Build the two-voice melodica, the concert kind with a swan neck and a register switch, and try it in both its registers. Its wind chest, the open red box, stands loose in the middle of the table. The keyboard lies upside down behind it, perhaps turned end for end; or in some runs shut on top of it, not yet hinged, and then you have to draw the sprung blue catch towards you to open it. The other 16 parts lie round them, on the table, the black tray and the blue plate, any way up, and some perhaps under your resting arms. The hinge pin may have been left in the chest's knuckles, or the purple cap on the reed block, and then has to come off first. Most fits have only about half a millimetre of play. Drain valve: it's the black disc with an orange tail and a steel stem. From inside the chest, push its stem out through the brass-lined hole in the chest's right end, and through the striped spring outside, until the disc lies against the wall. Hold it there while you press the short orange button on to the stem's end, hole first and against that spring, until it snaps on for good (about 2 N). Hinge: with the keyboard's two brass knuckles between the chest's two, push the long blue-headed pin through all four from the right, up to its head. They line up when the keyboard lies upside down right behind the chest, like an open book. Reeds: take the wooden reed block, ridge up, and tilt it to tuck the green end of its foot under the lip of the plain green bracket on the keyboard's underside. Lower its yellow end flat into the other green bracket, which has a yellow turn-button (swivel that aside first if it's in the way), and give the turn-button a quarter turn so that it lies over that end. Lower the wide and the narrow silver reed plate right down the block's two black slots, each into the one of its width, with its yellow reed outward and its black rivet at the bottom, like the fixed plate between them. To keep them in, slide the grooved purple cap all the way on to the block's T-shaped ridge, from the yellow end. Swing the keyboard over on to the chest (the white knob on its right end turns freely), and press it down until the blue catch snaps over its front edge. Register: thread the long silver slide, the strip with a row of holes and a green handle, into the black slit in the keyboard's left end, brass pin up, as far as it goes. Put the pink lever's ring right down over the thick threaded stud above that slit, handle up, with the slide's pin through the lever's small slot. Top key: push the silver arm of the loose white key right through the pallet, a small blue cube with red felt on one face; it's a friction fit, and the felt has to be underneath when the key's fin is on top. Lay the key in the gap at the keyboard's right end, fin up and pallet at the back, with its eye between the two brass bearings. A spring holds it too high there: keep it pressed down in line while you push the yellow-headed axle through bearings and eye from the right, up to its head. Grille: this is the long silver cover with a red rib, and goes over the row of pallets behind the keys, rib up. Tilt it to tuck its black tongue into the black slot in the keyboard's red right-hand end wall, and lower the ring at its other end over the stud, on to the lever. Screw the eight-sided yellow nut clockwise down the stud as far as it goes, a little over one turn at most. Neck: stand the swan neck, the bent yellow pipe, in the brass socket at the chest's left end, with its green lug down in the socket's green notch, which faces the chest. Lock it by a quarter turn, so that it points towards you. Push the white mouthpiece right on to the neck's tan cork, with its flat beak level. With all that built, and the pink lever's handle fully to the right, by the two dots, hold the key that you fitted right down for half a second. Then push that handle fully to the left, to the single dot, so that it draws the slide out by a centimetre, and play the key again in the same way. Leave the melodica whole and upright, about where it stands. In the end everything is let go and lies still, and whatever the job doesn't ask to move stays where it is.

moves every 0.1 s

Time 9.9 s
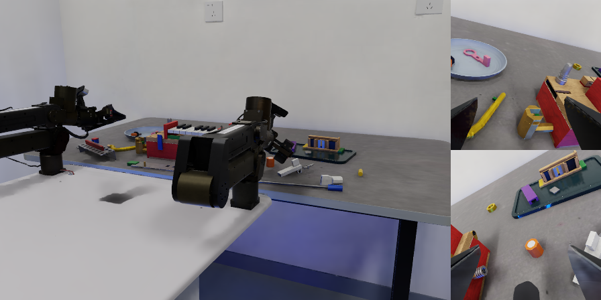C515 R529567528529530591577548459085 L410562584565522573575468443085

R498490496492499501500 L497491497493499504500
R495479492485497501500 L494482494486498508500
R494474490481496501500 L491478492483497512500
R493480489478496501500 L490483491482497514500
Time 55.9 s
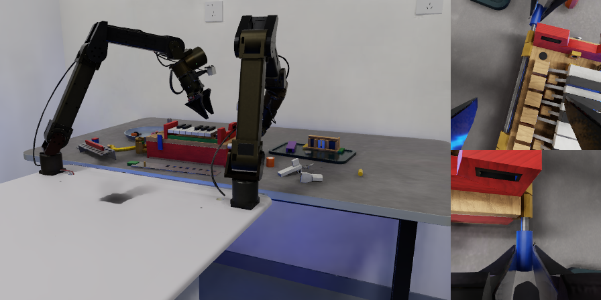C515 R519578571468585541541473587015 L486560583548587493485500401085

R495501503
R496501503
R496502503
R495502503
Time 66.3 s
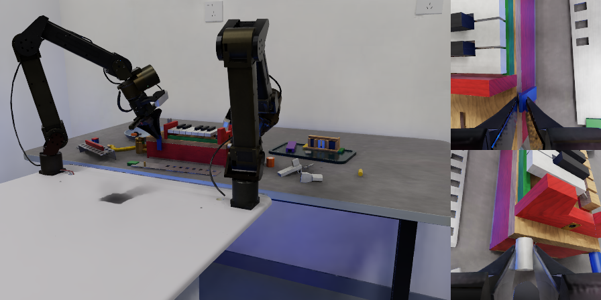C515 R503578547451561562537450578016 L445575568537590521463535414008

L498500499
L498500498
L498500498
L498500499
L498500499
L498500499
L498500498
L498500498
L498500499
L498500499
L498500499
R500498500 L498500499
R500496500 L498500499
R500494501
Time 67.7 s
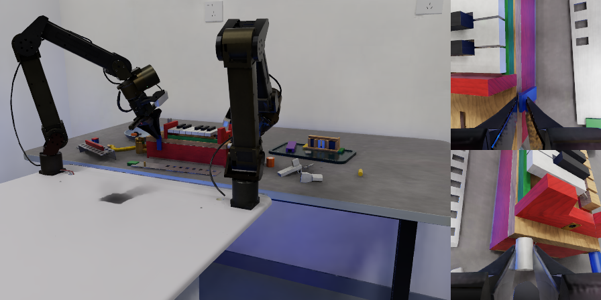C515 R503577546451562562537451579016 L445575568537590521463535414008

R500493501
R500494501
R500496501
R500498502
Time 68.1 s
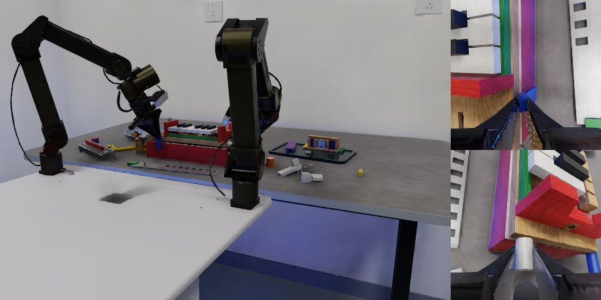C515 R503576546451562561537451579016 L445575568537590521463535414008

R500498502
R500497502
R500497502
R500497502
R500497502
R500497502
R500497502
R500497502
R500498502
R500498502
R500492503502500499490
R501487504
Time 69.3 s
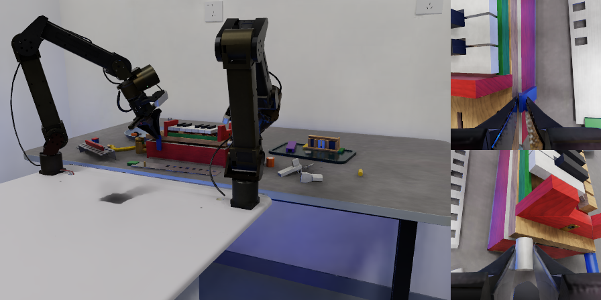C515 R503575546451562562537451579016 L445575568537591521462535414008

R502483505503500499490
R503483506
R502484506
R502485506
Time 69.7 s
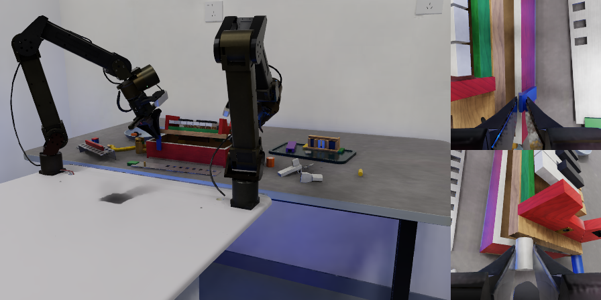C515 R503570547452562562537450579016 L445575568537591521462535414008

R502487507503500499490 L500500500500500500514
R502488507503500499490 L500500500500500500509
R503488507503500499490 L501500500500500500505
R503488508504500499490 L505501501
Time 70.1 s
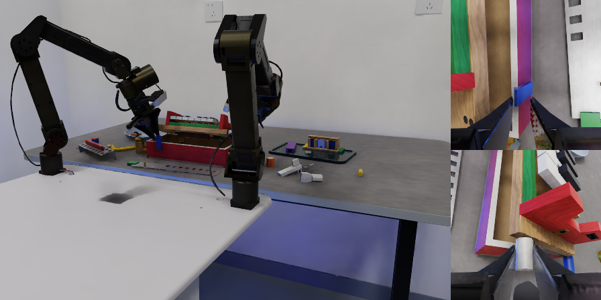C515 R504567548452562562537450579016 L443574567535591520462534414017

R503488508504500499490 L502493499
R503487509504500499490 L498486496
R504486510504499499490 L491482497
R504486510504499499490 L485483498
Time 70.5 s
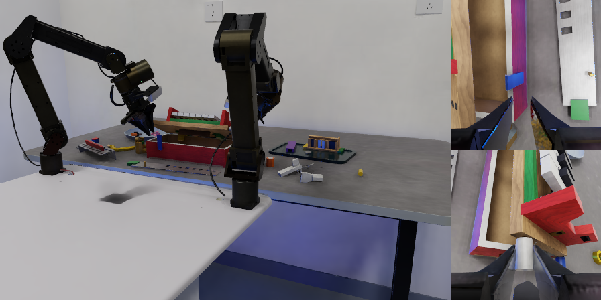C515 R505565549452562562537450578016 L438570565534592520462533414017

R504486511504500499490 L480482502500501497500
R504485512505500498490 L476483504500501497500
R504487511504500498490 L479487504500502497500
R506486513504500498490 L481491512499496497504
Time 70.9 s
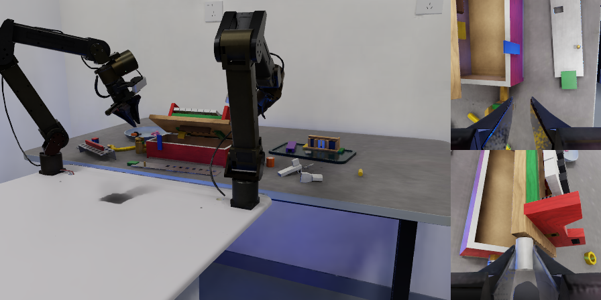C515 R506561552452561563536448578016 L427563567534592520464533413017

R507485515504500499490 L481493521498490497500
R506488513504500498490 L490495517499492497500
R506487515504500498490 L499497520499491495500
R508485518504500498490 L502500527498486494500
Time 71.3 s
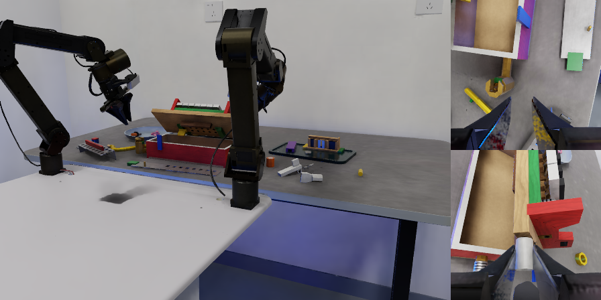C515 R507557556452560564536447577016 L420563573531593521477529407020

R511483524505500498490 L502502534498482494500
R512485526505500498490 L504501535498481494500
R513487529504500498490 L504501536498480494500
R514490531504500498490 L504502536499480493500
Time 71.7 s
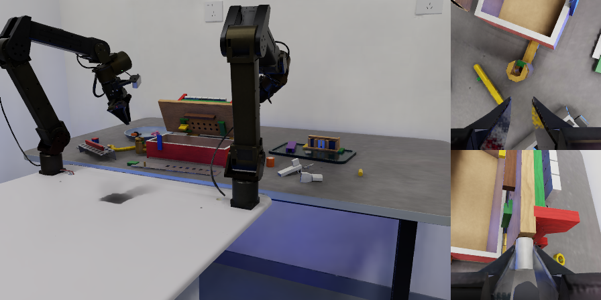C515 R512551565453558567535442574016 L417565584526594523502523403020

R516494533503501498490 L503502536499480493500
R516497535504501498490 L503501536499480493500
R516502535504500498490 L503501537500480494500
R516506535504500498490 L502502537500480494500
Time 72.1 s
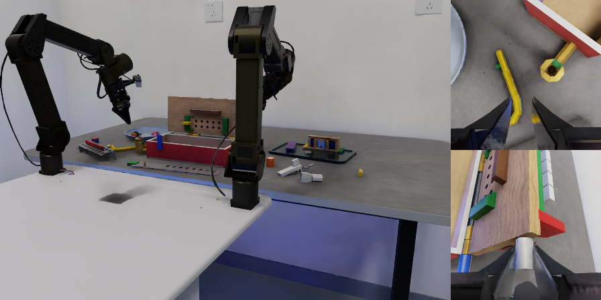C515 R518551578454556569534439571016 L416567595523594525528518406020

R515511533503500498490 L501503538500479494500
R514514532503500498490 L500503539500479494500
R513519530503500498490 L500503539501479494500
R512522528504500498490 L500503539501479495500
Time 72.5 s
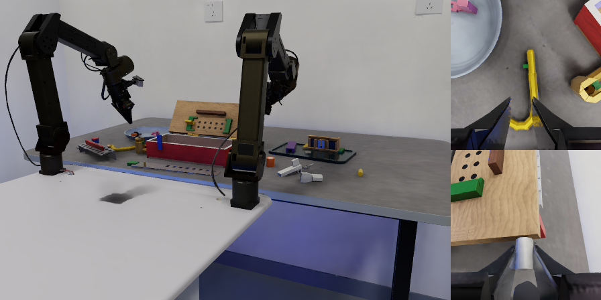C515 R524557590456554571533436569016 L413569606519595527553513416020

R510525524504500498490 L499503539501479495500
R509526522503500499490 L498503539501479495500
R507526518503500499490 L498503539501479495500
R505526515503499499490 L499504539502479495500
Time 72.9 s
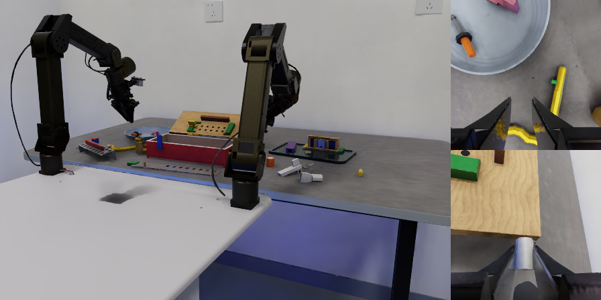C515 R527568597457553573532433567016 L411571617515595528574508433020

R503523511503499499490 L498505539502479495500
R502520508503499499490 L497505539502479495500
R501515506503499499490 L497504539502479495500
R500512505503499500490 L498504536502481495500
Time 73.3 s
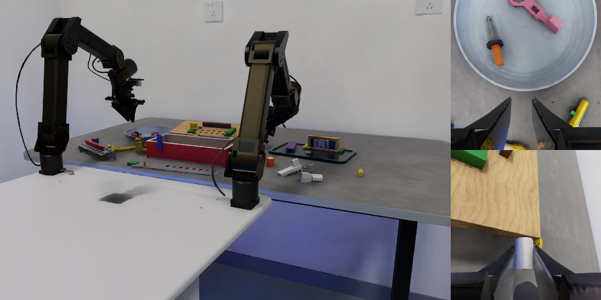C515 R528576599457553573531432567016 L409572629511595529589503455020

R500508504503499500490 L499503527502486497500
R500504504503499500490 L499504523502489497500
R499502504503499500490 L500504522502490497500
R499501503503499500490 L499504522503490498500
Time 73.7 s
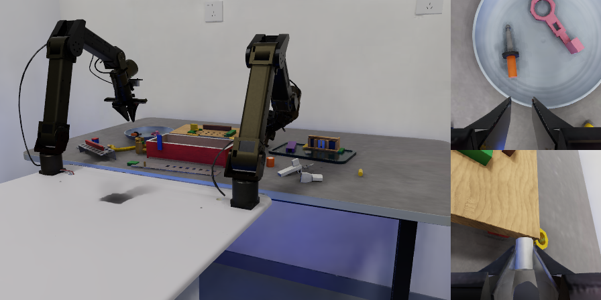C515 R528579599457553574531432566016 L408573635509595529595501468020

R499500503503499499490 L500503520503492498500
R499500504503499500490 L500502518503494498500
R499500504 L500503515503495499500
R500502503503499500490 L501502512503497499500
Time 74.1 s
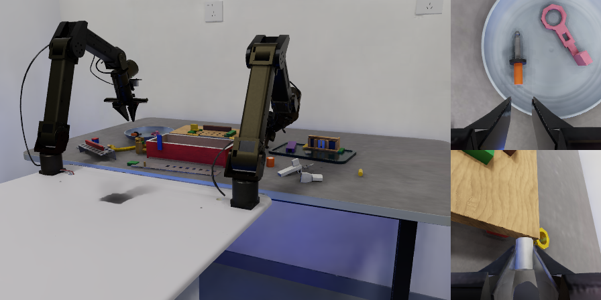C515 R528580599458552574531432566016 L408574637508595529597500475020

R499504503503499499490 L502502511503499499500
R499503503 L502502510503500499500
R499502504 L503502510503500499500
R499503504 L503502510504500499500
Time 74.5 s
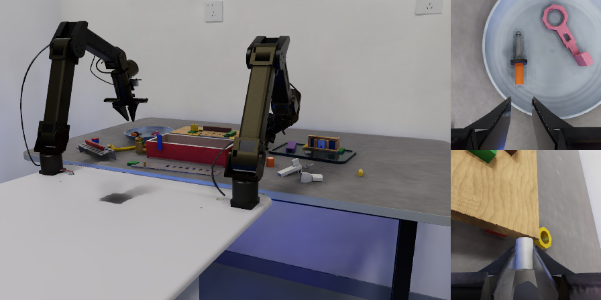C515 R528581599457552574531431566016 L408574637507595529597500476020

R499502503 L503502510504500499500
R499501503 L503502510504500499500
R500502502 L503502510504500499500
R499502502 L503502510504500499500
R499502502 L503501510504500499500
R499502502 L503501510504500499500
R499502502 L503501510503500499500
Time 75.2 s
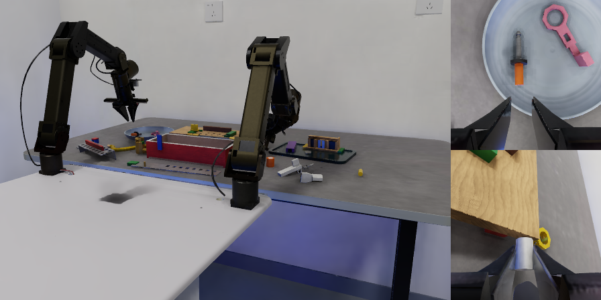C515 R528581599457551575531430565016 L408574637507595529597500476020

R500502502 L503501510503500499500
R500502502 L503502510504500499500
R500502502 L503503509504500499500
R500502502 L503502510504500499500
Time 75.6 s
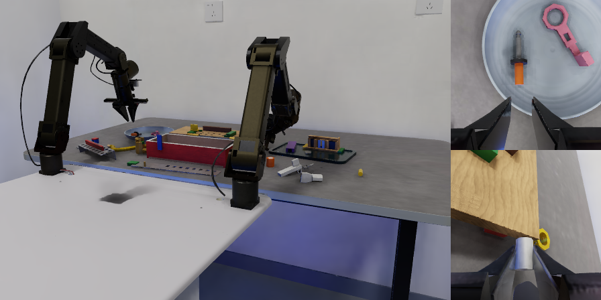C515 R528581600457550575530430565016 L408574637507595529597500476020

R500501502 L503501510504500499500
R500502502 L503501510504499499500
R500502502500501500523 L503501510504499499500
R500502502500501500523 L502501510504500499500
R500502501500501500517 L502501510504500499500
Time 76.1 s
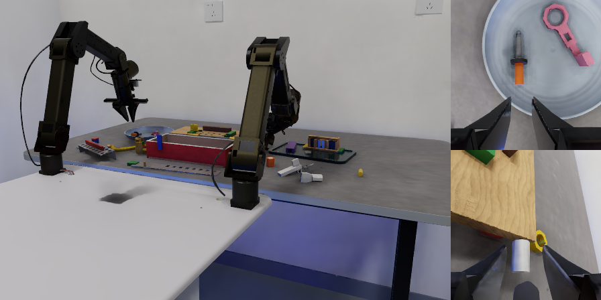C515 R528580600457549576529428563036 L408574637507595529597500476020

R501504499 L503501510504500499500
R501505499 L503501510504500499500
R502504500 L503501510504500499500
R502504500 L503501510504500499500
R502505499 L503501510504500499500
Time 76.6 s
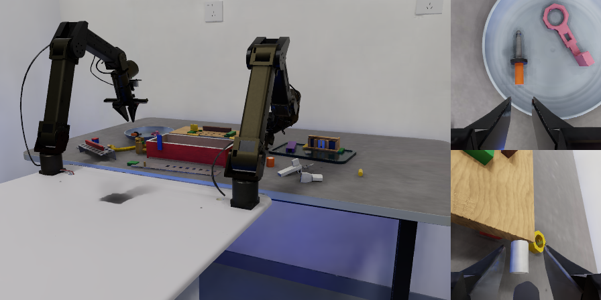C515 R528580600457549576529428563037 L408574638508595529597500476020

R501505499 L503501510504500499500
R501505499 L502501507
R502505499 L501502504
R502505499 L500501502
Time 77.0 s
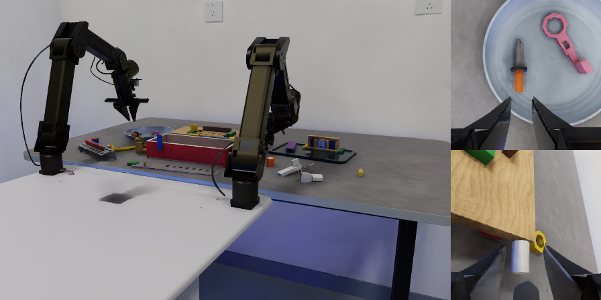C515 R528580600457549576529428563037 L408574639508594532597500476020

R502505499 L500501502
R502505499 L500501502
R501505499 L500501502
R502504499 L500501502
R502503500
R502503500
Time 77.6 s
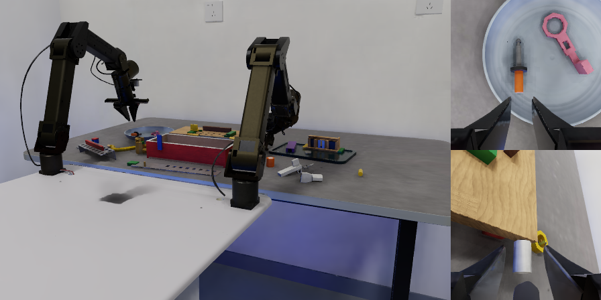C515 R528581600456549575529428563037 L408574640508594532597500476020

R502503500
R502503500
R502503500
R502502500
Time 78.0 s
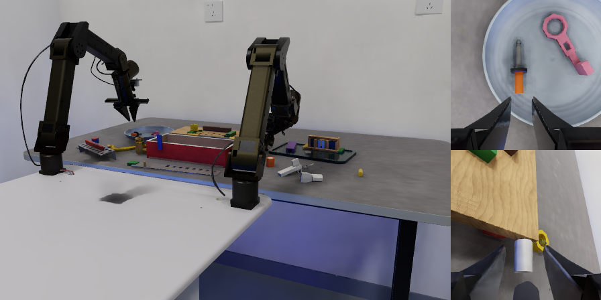C515 R528581600457550575530429564037 L408574640508594532597500476020

hold
hold
hold
R505493492
R509485485
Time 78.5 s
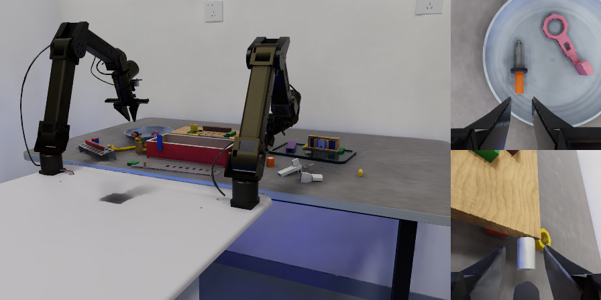C515 R529580598458551575531430565037 L408574640508594532597500476020

R510480479500500497500
R507480476499498495500
R501489473496498489500
R498496470493498483500
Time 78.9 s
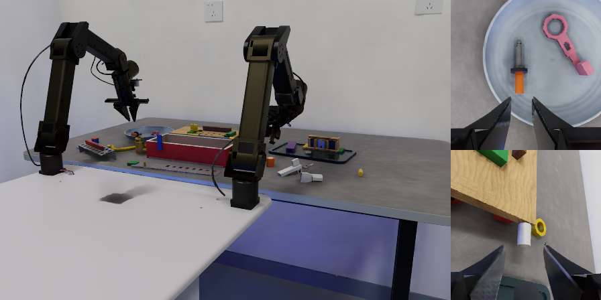C515 R532574589463557573524430567037 L408574640508594532597500476020

R498501471492498480513
R498503472492497479513
R498504472491497479507
R498503473491496479500
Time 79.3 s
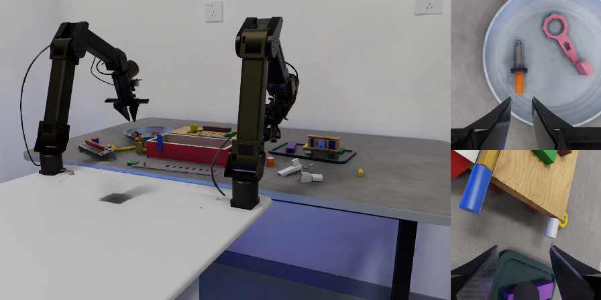C515 R531575578478572565505434575049 L408574640508594532597500476020

R498502474491495480500
R499502474491495480500
R499502474491494480500
R499501474491493480500
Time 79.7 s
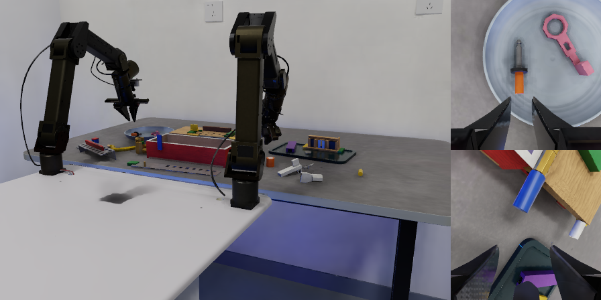C515 R530575569494583555485445582049 L408574640508594532597500476020

R499501474491493480500
R499501475491493481500
R500500476491492481500
R500500476491492481500
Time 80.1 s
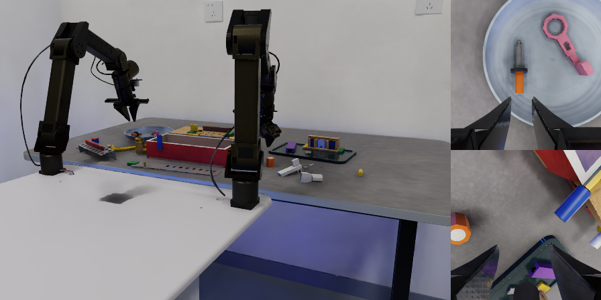C515 R530576560510589545466460585049 L408574640508594532597500476020

R499500476490492481500
R500500476490492481500
R501499484494494488500
R501499486495494489500
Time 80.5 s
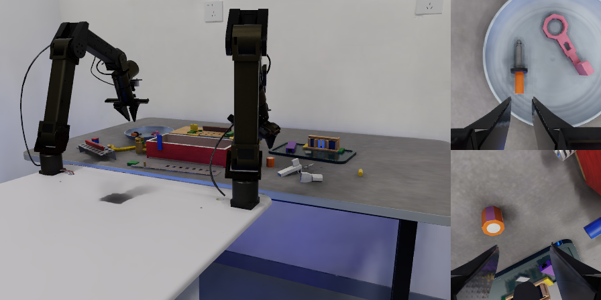C515 R530576552524590538453477585049 L408574640508594532597500476020

R499499487494494489500
R499499486494494489500
R501499490496496493500
R501498492497497493500
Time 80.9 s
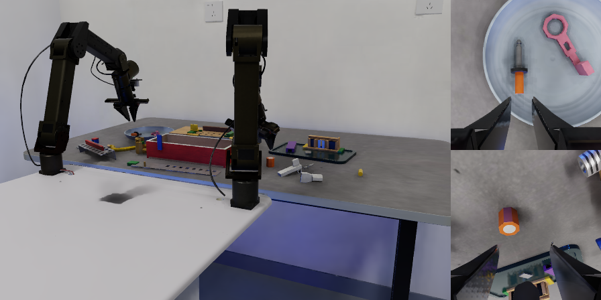C515 R529576548531589534447487584049 L408574640508594532597500476020

R500498492497496493500
R500498491496496493500
R500499491496496493500
R500499491496496493500
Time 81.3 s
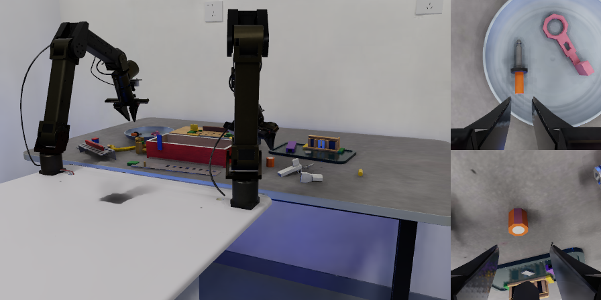C515 R529576546537587531443495582049 L408574640508594532597500476020

R500498492496496494500
R500498496498497496500
R500498498
R500498499
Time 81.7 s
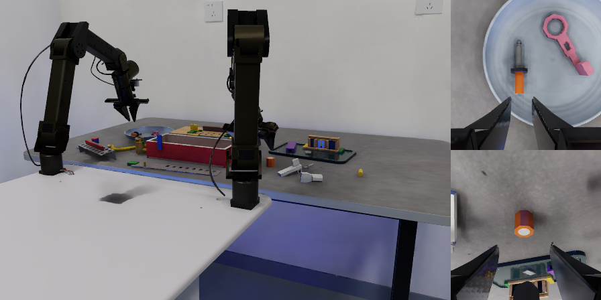C515 R529576544540587530441499581049 L408574640508594532597500476020

R500498499
R500498499
R500498500
R500498500
R500498500
R500498500
R500498500
R500498500
hold
R500498500
R504507503500500499500 L500510503
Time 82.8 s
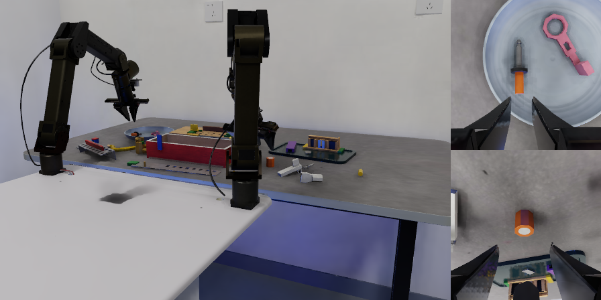C515 R529576544540587530440499580049 L408575640508594532597500476020

R508517506500501499500 L499521505501500500500
R509520508501501499500 L499525506
R507516508 L499521506
R505511507502501499500 L500515505502501499500
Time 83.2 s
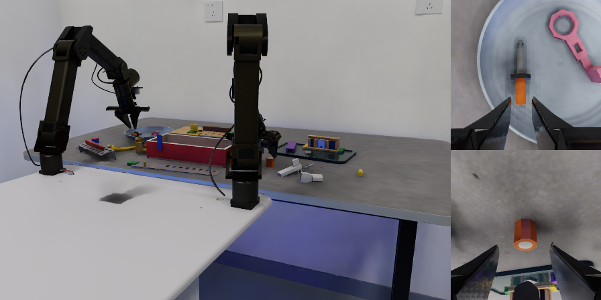C515 R532584546541586530442500581049 L408583642508594533597500477020

R504510505 L500513503
R505508504 L500511503
R504507503 L501509503
R502504502 L501506501
